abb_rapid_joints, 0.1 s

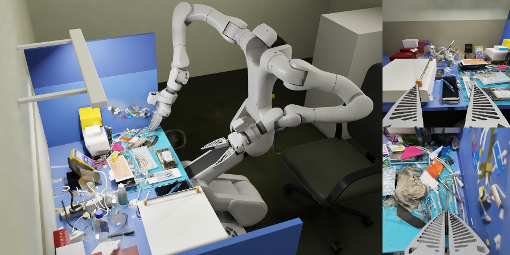R joints 36 -54 -159 -132 133 10 -47, 482 -239 17, 46 -3 -89, -5 -100 1, 4. L joints 163 32 -19 -164 -34 16 27, 360 261 162, 92 0 -39, -1 -100 -1, 119. Camera 888 1482 1228, -28 -77 -56, -94 34 0
T_ROB_R: MoveAbsJ [36.3,-54.5,-159.3,-132.3,133.1,9.8,-46.8], vmax, fine, tool0;
T_ROB_R: g_MoveTo 3.9;
T_ROB_L: MoveAbsJ [163.3,32.3,-18.7,-164.3,-34.0,16.0,27.1], vmax, fine, tool0;
T_ROB_L: g_MoveTo 118.7;

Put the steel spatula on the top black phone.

T_ROB_R: MoveAbsJ [37.2,-55.9,-161.3,-135.3,131.3,11.8,-48.6], vmax, fine, tool0;
T_ROB_R: g_MoveTo 0.0;
